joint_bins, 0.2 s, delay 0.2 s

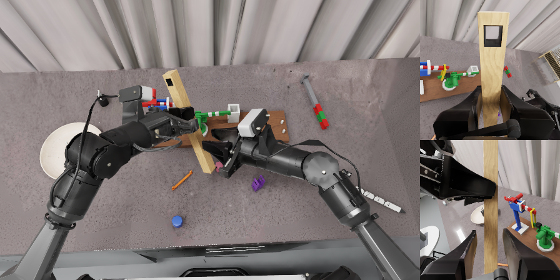R joints 29 73 -70 66 38 -50, 287 -3 291, 44 86 -27, 80 -51 -33, 35. L joints -29 79 -97 -13 54 -23, 329 53 319, 63 -57 -53, -30 -81 51, 22. Camera 2 9 852, 45 -1 -89, -3 -100 0

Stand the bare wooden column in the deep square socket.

127 126 129 128 130 128 89 128 128 128 128 128 128 0
